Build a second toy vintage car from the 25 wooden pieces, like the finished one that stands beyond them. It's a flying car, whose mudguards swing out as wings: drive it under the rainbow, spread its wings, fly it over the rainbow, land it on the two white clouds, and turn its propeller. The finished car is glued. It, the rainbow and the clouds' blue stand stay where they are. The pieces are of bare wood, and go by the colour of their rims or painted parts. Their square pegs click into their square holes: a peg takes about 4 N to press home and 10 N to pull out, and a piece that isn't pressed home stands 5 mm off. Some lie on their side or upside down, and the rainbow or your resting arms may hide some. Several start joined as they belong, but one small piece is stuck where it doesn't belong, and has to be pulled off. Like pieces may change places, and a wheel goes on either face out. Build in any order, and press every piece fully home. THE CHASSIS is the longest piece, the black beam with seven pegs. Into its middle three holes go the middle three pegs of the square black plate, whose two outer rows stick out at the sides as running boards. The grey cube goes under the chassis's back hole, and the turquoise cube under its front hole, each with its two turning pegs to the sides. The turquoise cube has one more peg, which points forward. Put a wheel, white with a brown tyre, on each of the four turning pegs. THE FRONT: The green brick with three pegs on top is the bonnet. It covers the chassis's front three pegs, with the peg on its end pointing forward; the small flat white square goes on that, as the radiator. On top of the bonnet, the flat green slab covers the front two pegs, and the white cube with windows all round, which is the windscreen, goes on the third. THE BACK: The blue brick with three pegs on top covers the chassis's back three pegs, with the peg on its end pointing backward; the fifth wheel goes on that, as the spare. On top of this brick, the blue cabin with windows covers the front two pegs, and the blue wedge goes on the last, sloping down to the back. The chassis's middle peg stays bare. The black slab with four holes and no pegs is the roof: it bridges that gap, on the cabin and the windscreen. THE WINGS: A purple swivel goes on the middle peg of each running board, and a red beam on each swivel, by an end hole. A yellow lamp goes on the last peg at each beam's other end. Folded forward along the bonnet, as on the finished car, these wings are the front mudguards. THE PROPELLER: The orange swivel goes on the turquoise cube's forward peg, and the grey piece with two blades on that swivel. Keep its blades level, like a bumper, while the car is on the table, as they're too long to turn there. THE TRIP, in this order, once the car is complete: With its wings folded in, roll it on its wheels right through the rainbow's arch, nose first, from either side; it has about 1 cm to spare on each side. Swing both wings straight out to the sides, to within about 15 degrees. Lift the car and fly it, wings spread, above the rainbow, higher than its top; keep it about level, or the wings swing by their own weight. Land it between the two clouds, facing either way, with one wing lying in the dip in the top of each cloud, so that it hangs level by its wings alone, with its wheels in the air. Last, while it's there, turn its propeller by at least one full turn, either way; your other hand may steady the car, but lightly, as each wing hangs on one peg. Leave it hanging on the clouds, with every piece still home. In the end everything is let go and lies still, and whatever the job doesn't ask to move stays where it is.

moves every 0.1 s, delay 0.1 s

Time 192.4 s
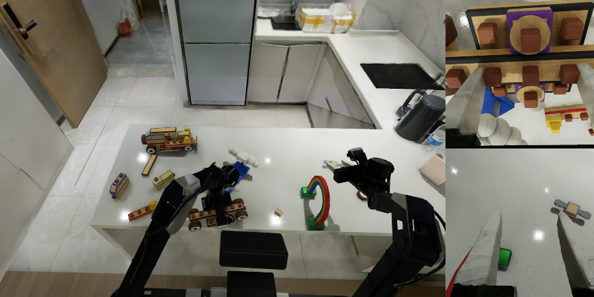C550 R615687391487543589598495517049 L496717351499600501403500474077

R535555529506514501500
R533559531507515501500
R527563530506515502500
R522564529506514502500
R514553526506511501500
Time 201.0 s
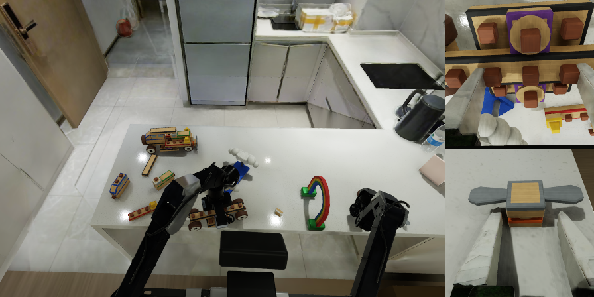C550 R690736356597526499499499400049 L496717351499600501403499474077

R488469498491488509500
R501468497486481513500
R510469491486479514500
R513472489487478514500
R510478489489475514500
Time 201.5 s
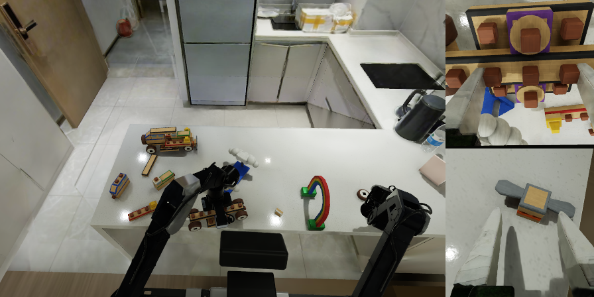C550 R685726357584549522534482408049 L496717351499600501403499474077

R509481490491473514500
R509484490495472512500
R510486491498471511500
R510490491502471509500
R512492492506471508500
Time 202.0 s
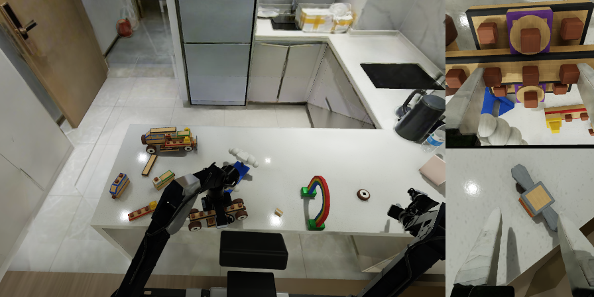C550 R686722354546571554583488445049 L496717351499600501403499474077

R513495493511472505500
R515501493513475503500
R515504493513480502500
R515504495513484501500
R515504497511489499500
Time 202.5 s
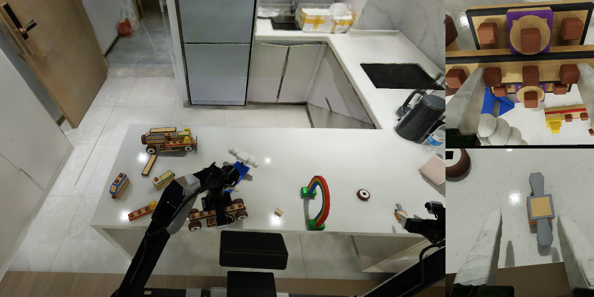C550 R688722353507558581600501491049 L496717351499600501403499474077

R514506498509493498500
R509503500505496498500
R506500500
R504496500
R503494500
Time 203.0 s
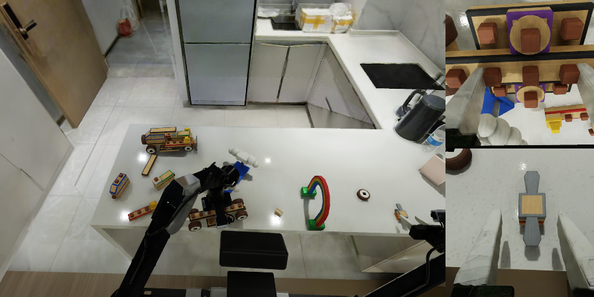C550 R691725352498550587600502501049 L496717351499600501403499474077

R503495500
R503495500
R503495500
R503495500
R503495500
R503495500
R502497500
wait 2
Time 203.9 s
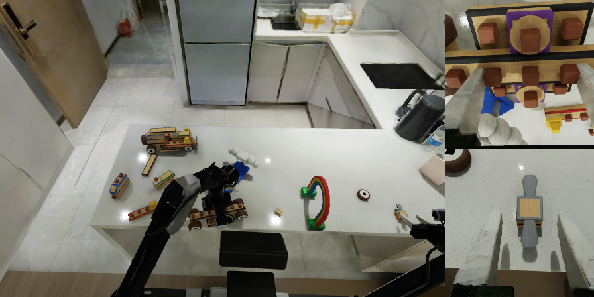C550 R692724352499549587600500501049 L496717351499600501403499474077

hold
R501509508499501500505
R501517517499501500505
R498521520
R495522518
R498512510
R499504505
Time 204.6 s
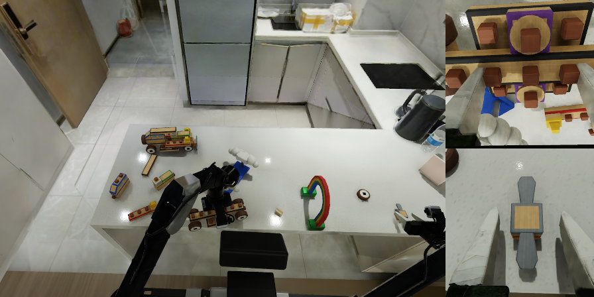C550 R693730357500550587600500500054 L496717351499600501403499474077

R499501502
R499500502
R499500502
R499501502
R498501502
R499501502
R499500502
R499500502
R498501502
R498501501
R498501501
R498501502
R498501502
R498501502
R498501502
R498501502
hold
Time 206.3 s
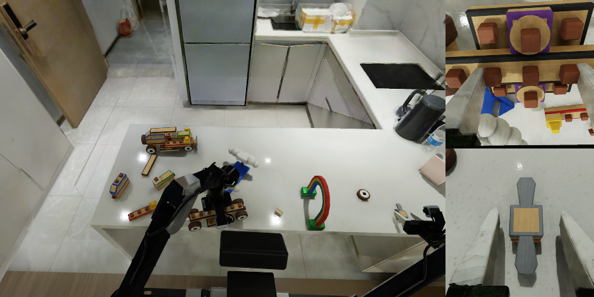C550 R693731358500550587600500500054 L496717351499600501403499474077

hold
hold
R500500500500500500460
R500500500500500500460
R500500500500500500460
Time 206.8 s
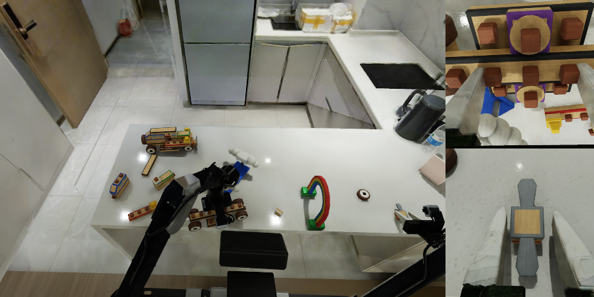C550 R693731359500550587600499500035 L496717351499600501403499474077

R500500500500500500470
R500500500500500500470
R500500500500500500470
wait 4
R500490500
R500480500
R501473500
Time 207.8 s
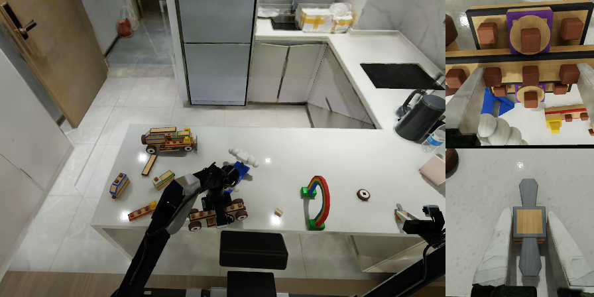C550 R692730359500550586600501500030 L496717351499600501403499474077

R502469501
R502480500
R502491500
hold
hold
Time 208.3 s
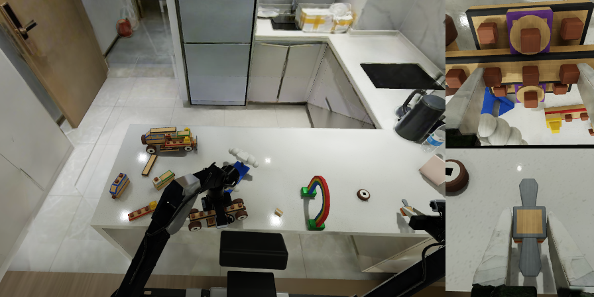C550 R693721359500550587600499500030 L496717351499600501403499474077

hold
hold
R490491500500500502490 L506488493498494494490
R479482501501499503490 L513477487496488489490
R462468503501498505490 L517463482495485484490
R451460505501497507490 L519458480495483482490
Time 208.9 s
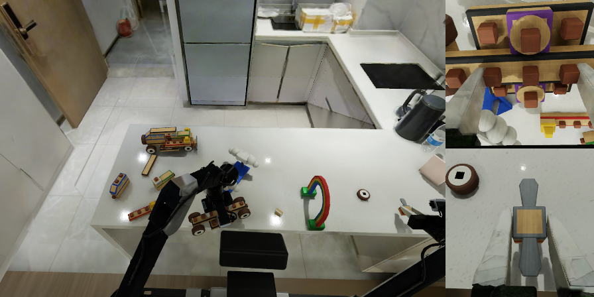C550 R688717359498550587600504500030 L499712347509600497408507462077

R442456505501496509490 L516465482496486485490
R439458504501496510490 L512474486498491489490
R436460503500496511490 L506487493499496494490
R435462503500495511490 L502496497
R435463503500495511490
